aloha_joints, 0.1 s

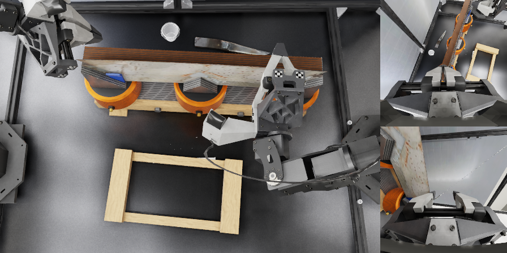R joints 12 5 29 -73 101 34, 134 -165 268, 99 -8 -14, 14 -1 99, 55. L joints 36 -24 31 -14 44 29, 188 150 263, 24 -62 -75, -96 -27 -8, 0. Camera -129 -23 805, 26 1 -97, -1 -100 -1
[0.633, -0.414, 0.534, -0.248, 0.760, 0.503, 0.00, 0.203, 0.084, 0.506, -1.283, 1.757, 0.598, 0.85]

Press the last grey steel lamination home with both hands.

[0.612, -0.426, 0.558, -0.235, 0.751, 0.482, 0.00, 0.221, -0.009, 0.591, -1.273, 1.757, 0.582, 0.85]
